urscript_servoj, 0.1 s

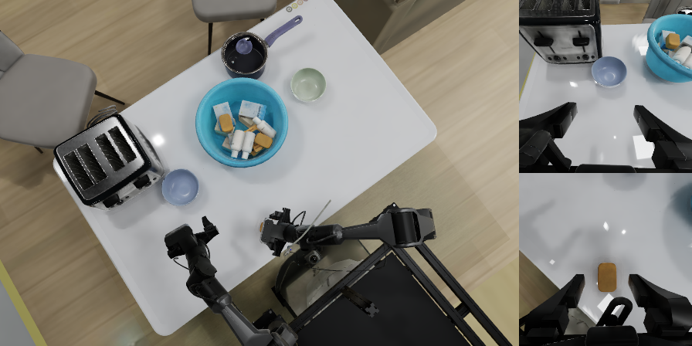R joints 59 116 -82 -16 31 34, 283 108 62, 36 31 -88, 64 -77 -1, 68. L joints 9 100 -70 -27 32 34, 437 307 168, 65 -11 -75, -17 -98 0, 87. Camera 299 137 1258, 13 -10 -99, -61 -80 0
servoj([1.0345, 2.0308, -1.4397, -0.2863, 0.5370, 0.5913]) # right
rq_move(56) # right
servoj([0.1518, 1.7415, -1.2191, -0.4655, 0.5527, 0.5853]) # left
rq_move(3) # left

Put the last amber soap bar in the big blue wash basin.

servoj([1.0249, 2.0938, -1.4326, -0.3117, 0.4670, 0.6190]) # right
rq_move(59) # right
rq_move(0) # left
